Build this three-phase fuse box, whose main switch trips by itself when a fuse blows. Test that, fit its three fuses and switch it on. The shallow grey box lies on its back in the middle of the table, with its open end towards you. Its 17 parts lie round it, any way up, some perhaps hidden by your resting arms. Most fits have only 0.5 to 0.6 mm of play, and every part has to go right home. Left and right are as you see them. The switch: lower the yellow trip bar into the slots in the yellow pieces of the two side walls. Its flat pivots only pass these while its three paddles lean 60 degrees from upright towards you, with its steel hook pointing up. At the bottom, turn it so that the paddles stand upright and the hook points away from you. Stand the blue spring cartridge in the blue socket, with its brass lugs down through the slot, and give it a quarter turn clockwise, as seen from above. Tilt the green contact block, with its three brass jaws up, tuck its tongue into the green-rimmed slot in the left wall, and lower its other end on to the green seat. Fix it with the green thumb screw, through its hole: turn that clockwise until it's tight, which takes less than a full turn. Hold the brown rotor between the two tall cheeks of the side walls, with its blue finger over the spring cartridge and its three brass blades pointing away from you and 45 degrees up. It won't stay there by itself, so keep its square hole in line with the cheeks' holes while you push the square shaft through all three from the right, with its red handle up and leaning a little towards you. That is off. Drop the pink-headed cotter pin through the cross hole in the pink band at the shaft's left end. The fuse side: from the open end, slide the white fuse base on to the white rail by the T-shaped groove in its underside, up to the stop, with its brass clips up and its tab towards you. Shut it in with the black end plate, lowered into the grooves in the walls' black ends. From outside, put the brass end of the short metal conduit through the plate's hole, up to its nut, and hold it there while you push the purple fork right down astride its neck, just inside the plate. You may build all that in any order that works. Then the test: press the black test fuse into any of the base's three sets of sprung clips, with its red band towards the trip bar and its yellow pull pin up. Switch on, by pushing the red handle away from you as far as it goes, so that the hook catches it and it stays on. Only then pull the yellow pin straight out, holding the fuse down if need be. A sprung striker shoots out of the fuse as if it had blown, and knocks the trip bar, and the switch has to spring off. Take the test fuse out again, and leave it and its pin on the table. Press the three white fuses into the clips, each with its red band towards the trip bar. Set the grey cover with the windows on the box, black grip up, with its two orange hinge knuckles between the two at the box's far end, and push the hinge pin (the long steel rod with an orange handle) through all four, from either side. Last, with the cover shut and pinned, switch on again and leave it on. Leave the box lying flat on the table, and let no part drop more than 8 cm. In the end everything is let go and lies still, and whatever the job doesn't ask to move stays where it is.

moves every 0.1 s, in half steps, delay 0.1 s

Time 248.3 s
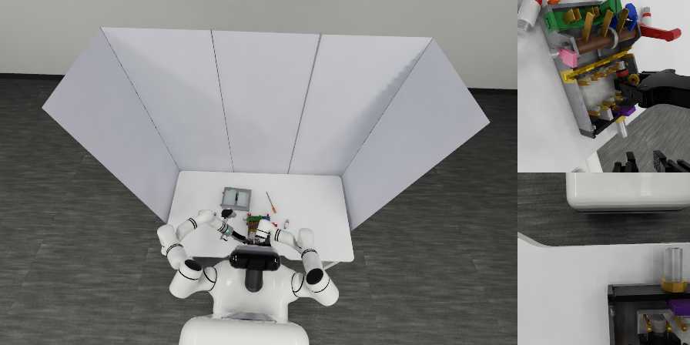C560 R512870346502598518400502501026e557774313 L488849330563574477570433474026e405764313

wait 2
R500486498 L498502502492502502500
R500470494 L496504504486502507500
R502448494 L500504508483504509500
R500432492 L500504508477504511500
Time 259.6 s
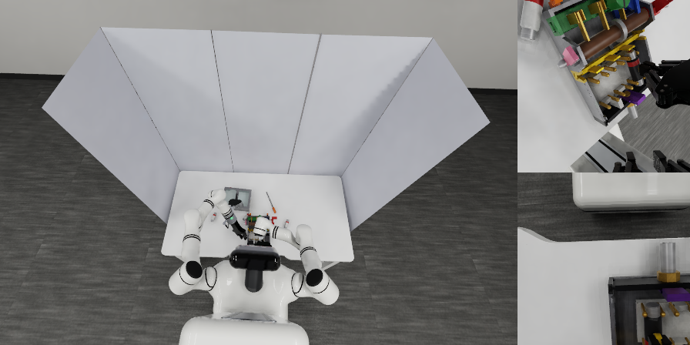C560 R511864348506598517400506501005e555770317 L484845336542578454575441468026e432758330

hold
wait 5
R500498498
R500494500
R500494500
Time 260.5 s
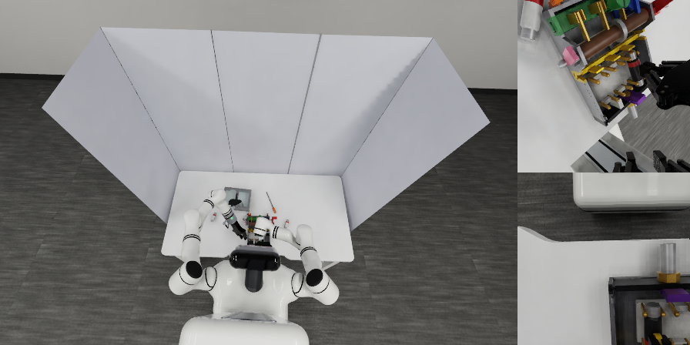C560 R511864347506598518400506501005e555770317 L484845336542578454575441468026e432758330

R500492500
R500494500e497484512
Re497484512
hold
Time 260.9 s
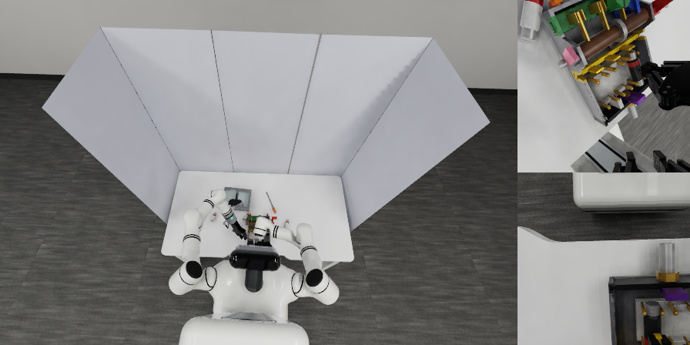C560 R511863347506598517400505501005e555768318 L484845336542578454575441468026e432758330

hold
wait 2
R500494500
R500490500
R500488500
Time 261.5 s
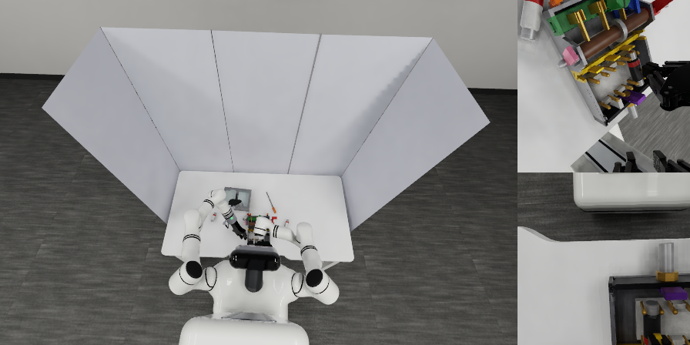C560 R511863347506598517400506501005e555767319 L484845336542578454575441468026e432758330

R500488500
R500490500e499482512
R500490500e499480514
R500486502
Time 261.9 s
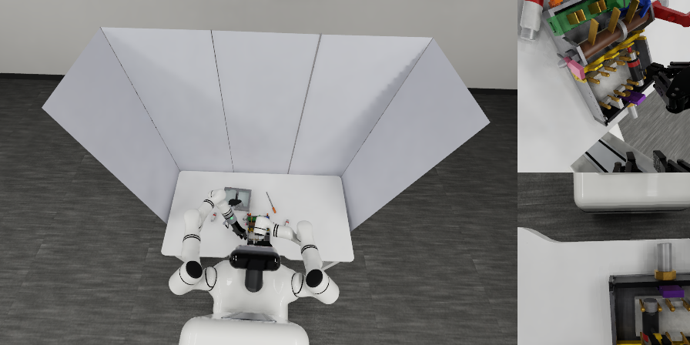C560 R511861347506598517400506501005e556765320 L484845336542578454575441468026e432758330

R500488502
R500488504
R498488504
R498494504
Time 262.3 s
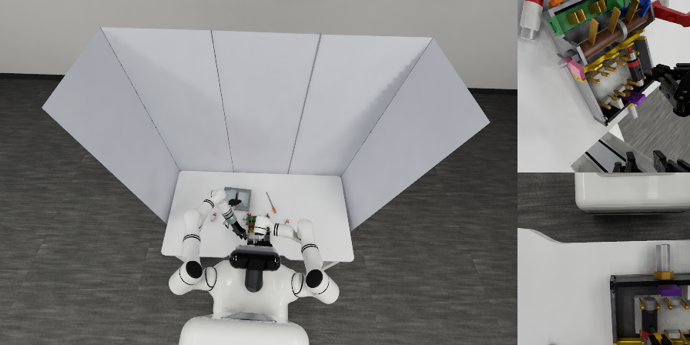C560 R511858347506598517400506501005e556763321 L484845336542578454575441468026e432758330

R498498504e496490506
Re496490506
R500498506
R500498504
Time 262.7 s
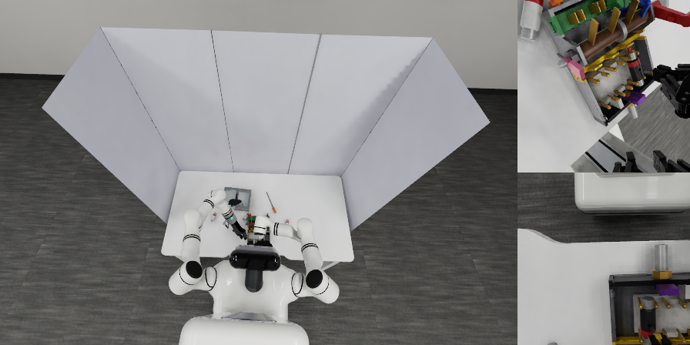C560 R511858347506598517400506501005e556762322 L484845336542578454575441468026e432758330

hold
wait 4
R500484500
R500468500
R506460500498502500496
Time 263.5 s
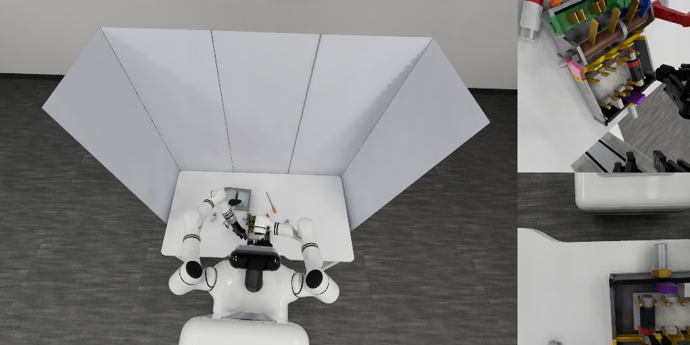C560 R511856347506598517400506501005e557761323 L484845336542578454575441468026e432758330

R512460497
R525484490492500500496
R535510484486500501496
R556534473478504501496
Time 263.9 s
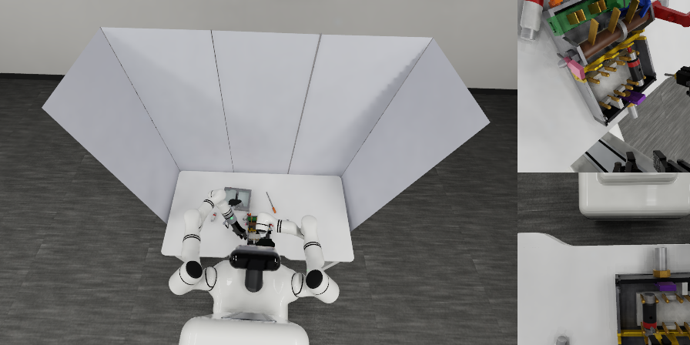C560 R514851345505599513400505500005e561759324 L484845336542578454575441468026e432758330

R568546464472504504496
R586542457468506504496
R591534452466508504496
R586518457468508502496
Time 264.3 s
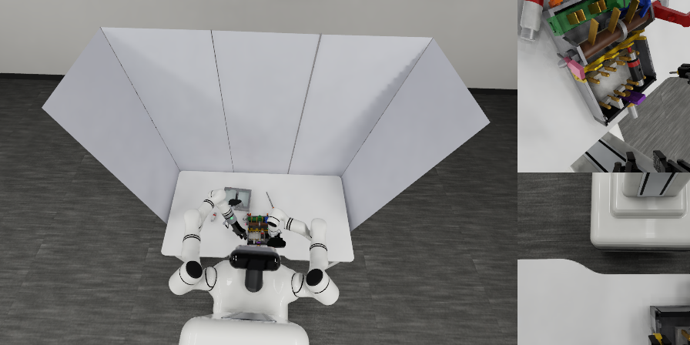C560 R529859337503600492400503499005e571761321 L484845336542578454575442468026e432758330

R578504461470508502496
R558504468478506503496e527510484
R547510477484506501496e517514485
R527532482488502501496
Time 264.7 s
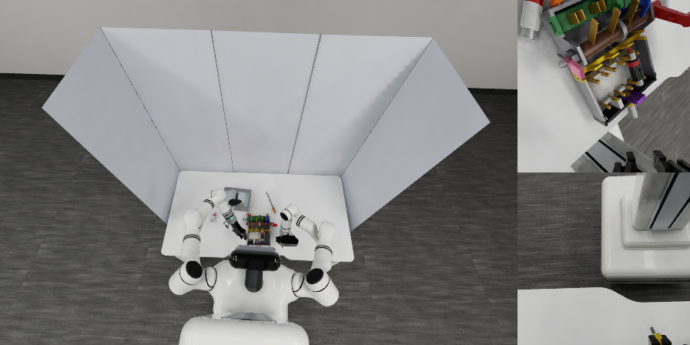C560 R543860330500597474400501502005e578763318 L484845336542578454575442468026e432758330

R509548489494502500496
R497544490
R498534492
R498518494
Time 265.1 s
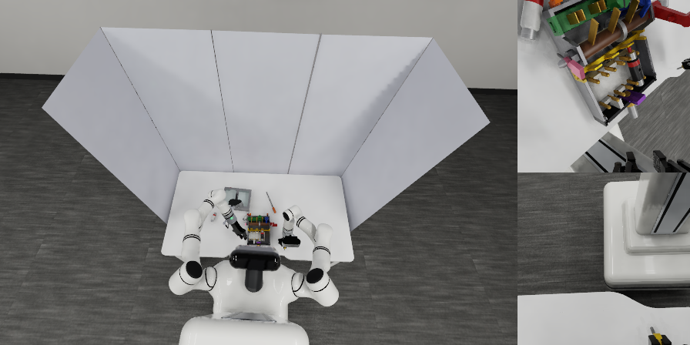C560 R546868329500596470400501503005e576766317 L484845336542578454575442468026e432758330

R498506496
R498502498
R498502498
hold
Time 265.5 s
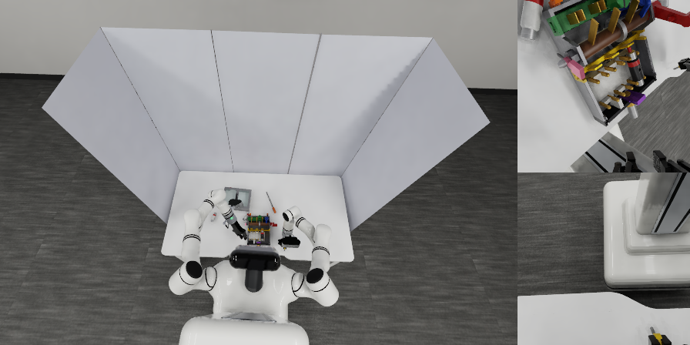C560 R546870329500595470400501503005e575767317 L484845336542578454575442468026e432758330

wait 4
R500506500
R500514498
R500514498
R500510496
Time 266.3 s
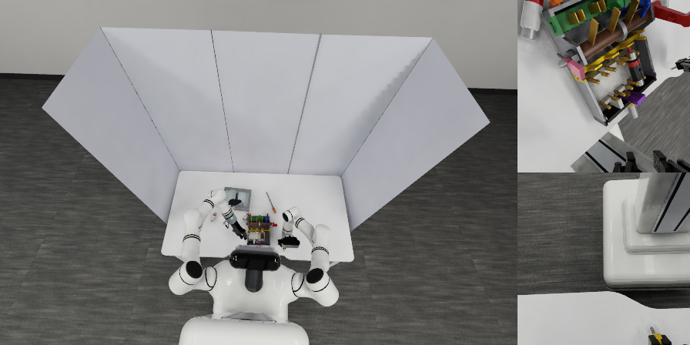C560 R545871329500595470400501503005e574767316 L484845336542578454575442468026e432758330

R502508498498500500496
R502508498
R498504498500500502514
R494502498500500502508
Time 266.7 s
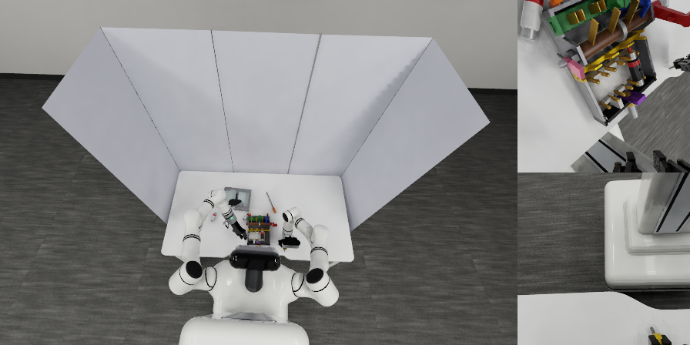C560 R546873328500595470400501502006e572768316 L484845336542578454575442468026e432758330

R498502500500500500505
R500500500
hold
hold
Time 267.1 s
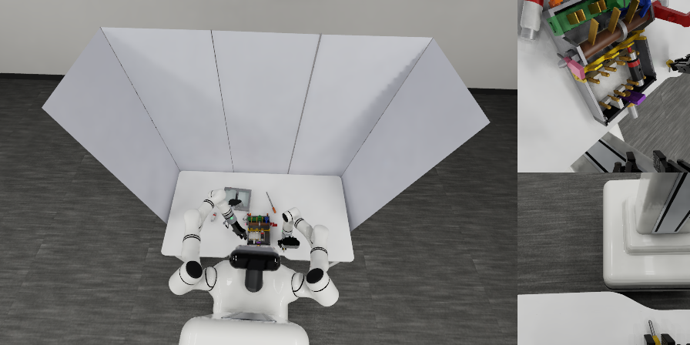C560 R545873328500595470400500502013e572768316 L484845336542578454575442468026e431758330

R502486504 L496500508508500496500
R502472508 L493500516515500489500
R501450518 L486500527523502483500
R501436524 L484500531527502478500
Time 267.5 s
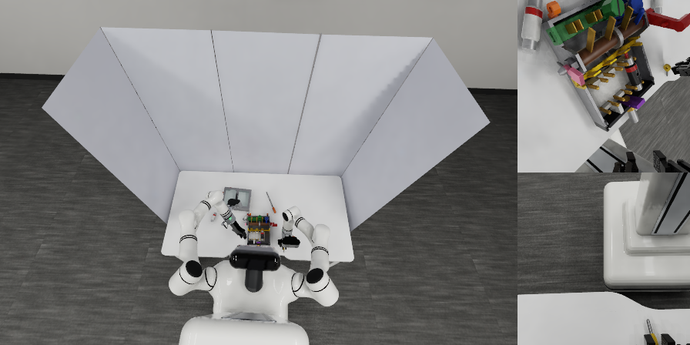C560 R545869329500595469400500502013e574766317 L483845338546579460571440463026e425758328

R498438526502500500520 L486500527521500485500
R495444522504500500520 L487500519515500491500
R475468518512498501513 L497496510508500494500
R463488514518498499500 L498498504
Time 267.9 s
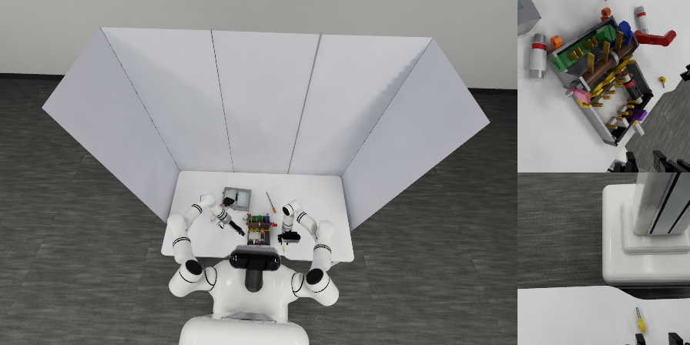C560 R543858333500596472400500502031e576761320 L481845342553579470564439453026e416758324

R439504516524498501500
R423512523530496500500
R409506527534494500500e458526497
R404496534534492500500e446526497
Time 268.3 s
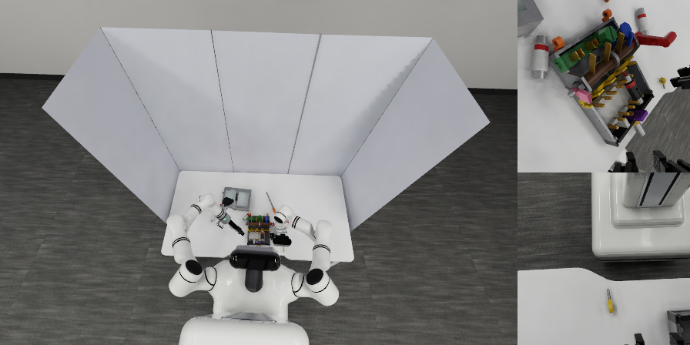C560 R531858338501600491400501503033e574762320 L480845343554579470564439453026e415759324

R413484525528494500500
R429476516524494501500
R449486513520494499500
R461496510514496499500
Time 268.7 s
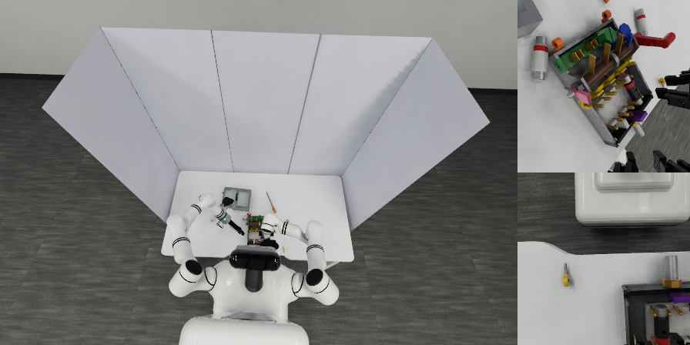C560 R516855344501599512400501501033e565765320 L481845343554579470564439454026e415759324

R476520507508498500500
R489542509
R496542504
R498532500
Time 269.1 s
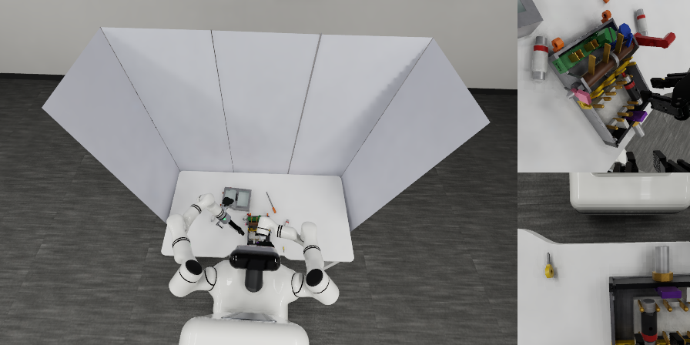C560 R512860346502598517400502500033e560767319 L481845343554579470564439454026e415759324

R498516498
R498504498e498494504
hold
hold
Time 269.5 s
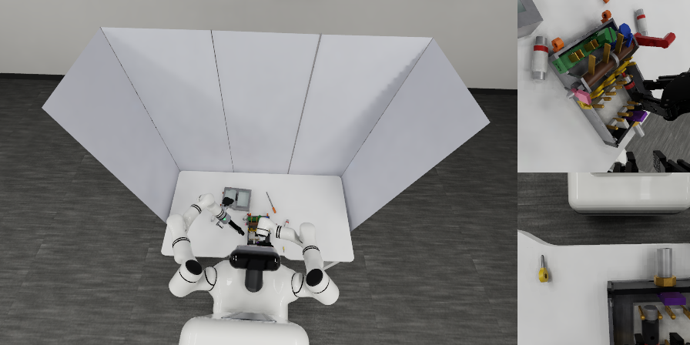C560 R511863346501599517400501500033e559768318 L481845343554579470564439454026e415759324

hold
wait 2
R502512502
R502526502502502500500
R500530500
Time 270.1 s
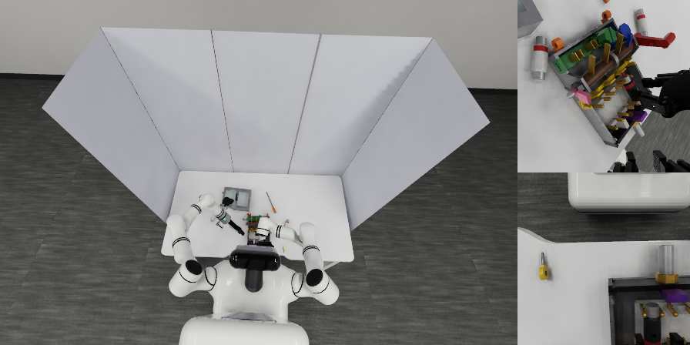C560 R512864347502598518400502500033e559768318 L481845343554579470564439454026e415759324

R498530498
R498524500
R498518498
R496508496500498500477e494492506
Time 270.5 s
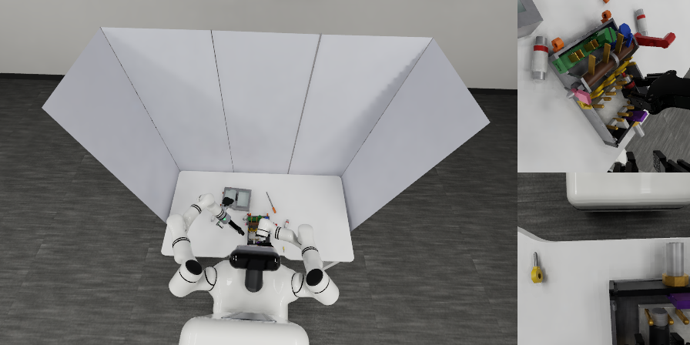C560 R512869348502598518400502501033e557769317 L481845343554579470564439454026e415759324

R498504496500500500477e496490508
R496498502500500502485
R500498504500500500491
R500498504500500500491
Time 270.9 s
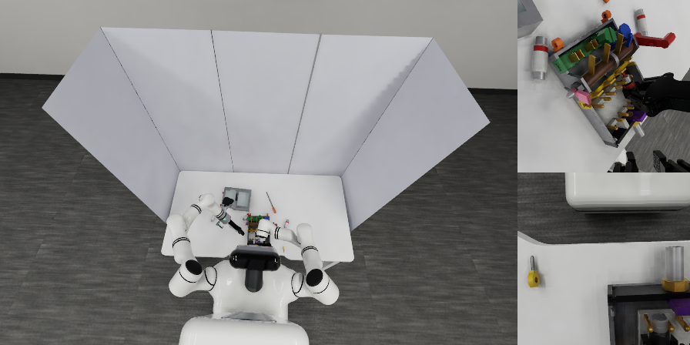C560 R512870347501598517400501501020e557769318 L481845343554579470564439454026e415759324

R500498504500500500491
hold
hold
hold
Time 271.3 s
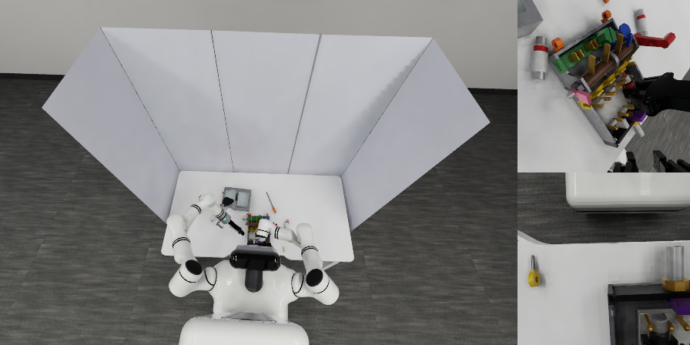C560 R512870347502598517400501501020e557768318 L481845343554579470564439454026e415759324

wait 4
R500496500
R500490500
R500484498
R500482498
R500466496
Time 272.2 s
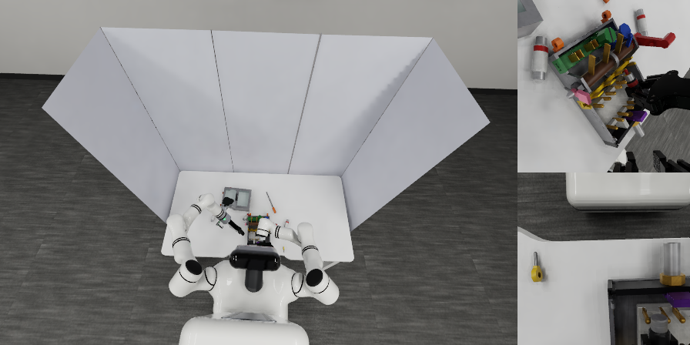C560 R512868348501598518400501501020e558767319 L481845343554579470564439454026e415759324

R500450494
R506448496
R512450495
R530480494e531482508
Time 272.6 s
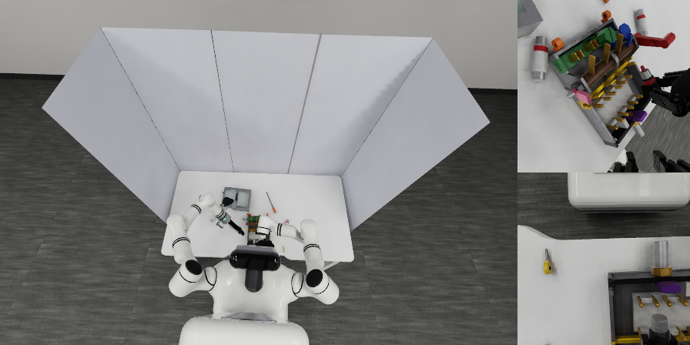C560 R512858348501598518400501501020e561763321 L481845343554579470564439454026e415759324

R546510493e542496497
R573536488
R587550485
R607544484
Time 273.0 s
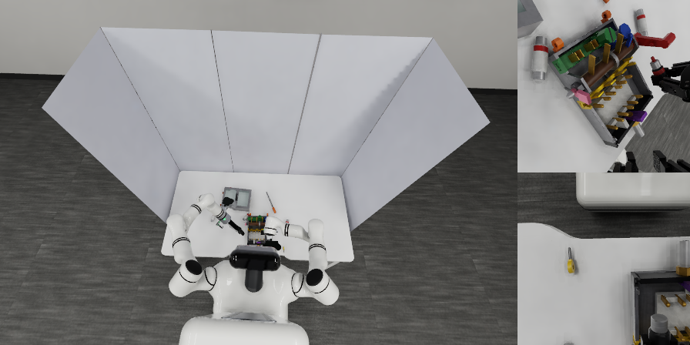C560 R522860347501598518400501500020e571763320 L481845343554579470564439454026e415759324

R615532483498504500490
R625518484e603506442
R627508484e600500434
R619500479498506500490
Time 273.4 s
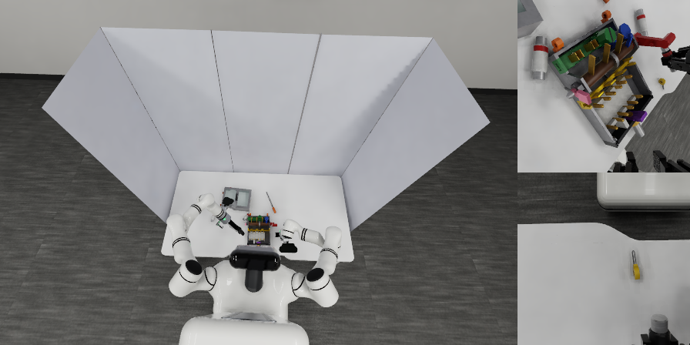C560 R545865346501598519400501500020e589763312 L481845343554579470564439454026e415759324

R607494482
R583502485
R565512486
R535532486
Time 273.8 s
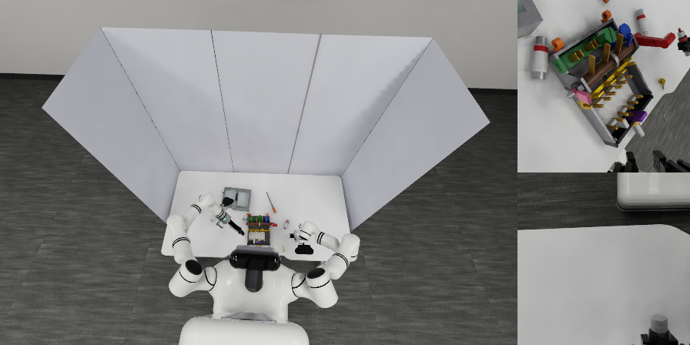C560 R564864344501598519400501501020e602760303 L481845343554579470564439454026e415759324

R519550487e494534474
R499548488e487538479
R491540485
R489522489
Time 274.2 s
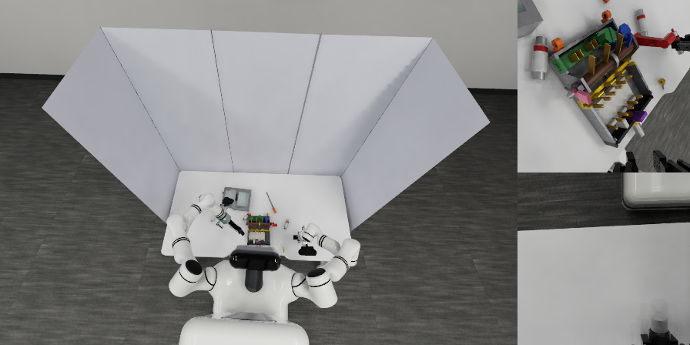C560 R569872344502598519400501502020e603763299 L481845343554579470564439454026e415759324

R493510486
R493506488
R495506488
R495504490
R495504488
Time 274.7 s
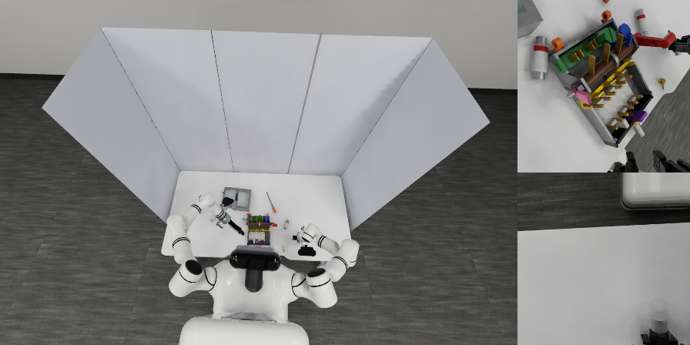C560 R569873344501598519400501502020e602764299 L481845343554579470564439454026e415759324

R496504492
R496502494
R498502498
hold
